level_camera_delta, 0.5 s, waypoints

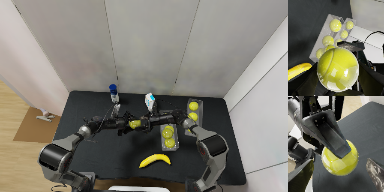R -8 860 386, -92 40 0, 20 47 86, 91. L -31 864 388, 83 50 25, 34 -81 49, 64. Camera 1060, 2 83 55, 100 -2 0

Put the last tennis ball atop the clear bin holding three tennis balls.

R480505503501500501501 L500500500500500500485
